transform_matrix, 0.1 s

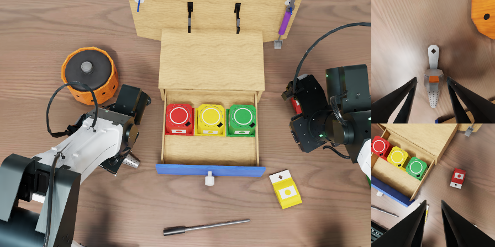R 294 -184 153, 36 22 -91, 49 -87 -2, 27. L 272 225 38, 14 29 -95, 89 -46 -1, 57. Camera 11 34 915, 35 2 -94, 1 -100 -2
right matrix: 0.794 0.488 0.363 0.294 0.435 -0.873 0.221 -0.184 0.424 -0.017 -0.905 0.153; gripper: 0.027
left matrix: 0.433 0.890 0.142 0.272 0.842 -0.455 0.290 0.225 0.323 -0.006 -0.946 0.038; gripper: 0.057

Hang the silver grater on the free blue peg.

right matrix: 0.795 0.487 0.362 0.294 0.434 -0.873 0.221 -0.184 0.424 -0.018 -0.905 0.153; gripper: 0.026
left matrix: 0.433 0.890 0.142 0.273 0.839 -0.455 0.297 0.226 0.329 -0.010 -0.944 0.030; gripper: 0.058
